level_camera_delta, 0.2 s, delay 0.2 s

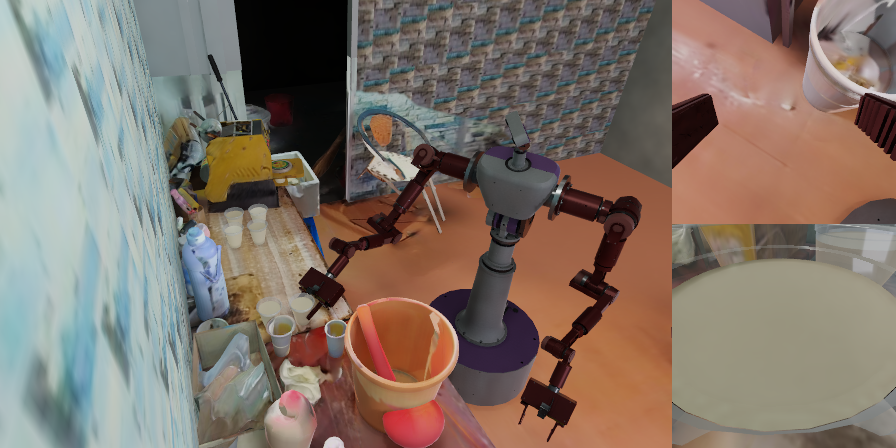R -126 1186 1163, -61 41 -68, -74 1 67, 73. L 715 1503 890, -37 81 -45, -78 -1 63, 92. Base. Head -55 40. Camera 1240, 0 56 83, 100 0 0

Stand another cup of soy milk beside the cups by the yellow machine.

R501496501502500500497 L500500500500500500500 B500500500 E501500
